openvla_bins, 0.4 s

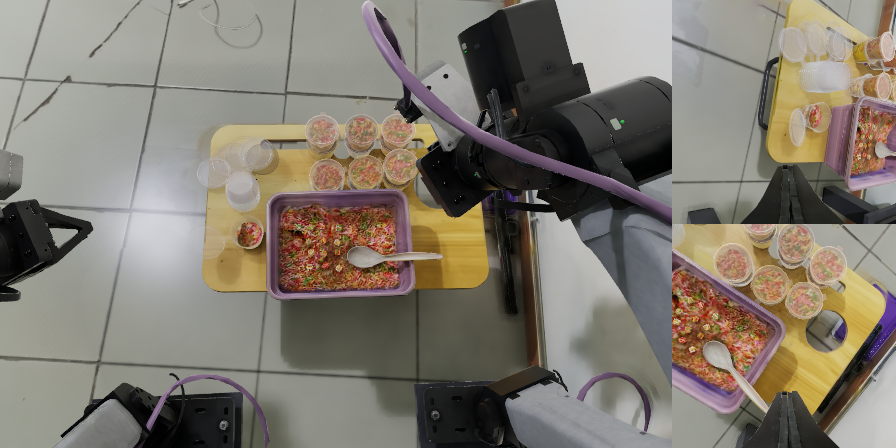R 116 -63 521, -19 -5 98, 81 -57 13, 0. L -304 7 560, 43 -20 88, 81 -34 -47, 0. Camera 727, 2 -30 -95

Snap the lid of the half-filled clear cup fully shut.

92 135 142 123 123 88 0 127 145 151 129 163 110 0
